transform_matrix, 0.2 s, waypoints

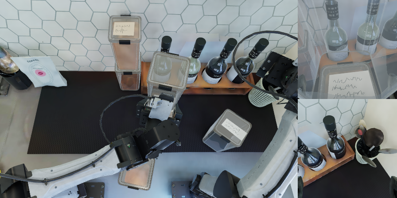R 297 -401 423, 66 -38 -64, -50 -87 0, 98. L 268 -76 267, 91 -25 -33, -27 -96 0, 91. Camera 5 -6 881, 41 -4 -91, -1 -100 4
right matrix: 0.558 -0.500 0.662 0.297 -0.322 -0.866 -0.383 -0.401 0.765 0.001 -0.644 0.423; gripper: 0.098
left matrix: 0.322 -0.269 0.908 0.268 -0.091 -0.963 -0.254 -0.076 0.942 -0.001 -0.334 0.267; gripper: 0.091

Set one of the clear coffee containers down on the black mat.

right matrix: 0.559 -0.499 0.662 0.298 -0.320 -0.867 -0.383 -0.400 0.765 0.002 -0.644 0.423
left matrix: 0.324 -0.261 0.909 0.268 -0.097 -0.965 -0.242 -0.066 0.941 -0.009 -0.338 0.267; gripper: 0.069
